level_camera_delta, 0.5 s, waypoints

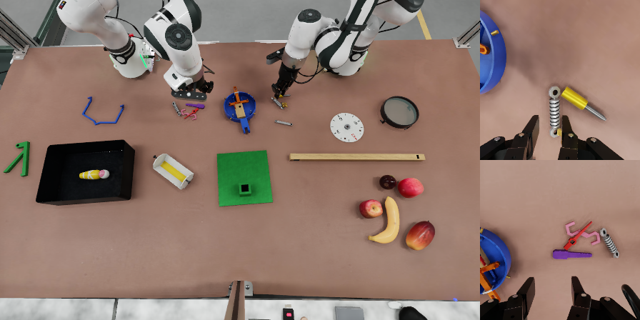R -185 787 573, -6 98 21, -99 -8 7, 47. L 166 874 626, -13 99 -11, 77 17 61, 30. Camera 939, -1 94 33, 100 2 0

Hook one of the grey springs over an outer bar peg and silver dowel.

R383501570476519495501 L504503497501498501499
